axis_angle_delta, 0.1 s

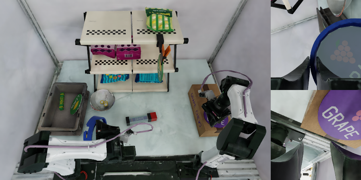R 199 -395 150, -9 12 -99, 45 -88 -15, 49. L 180 175 201, 93 20 -30, -33 13 -94, 10. Camera -129 18 925, 56 -2 -83, -2 -100 1

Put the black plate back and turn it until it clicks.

right gripper: 5.0
left position: 0.3 -0.3 -0.8; rotation: -0.94 -0.07 0.32 18.1; gripper: 0.0
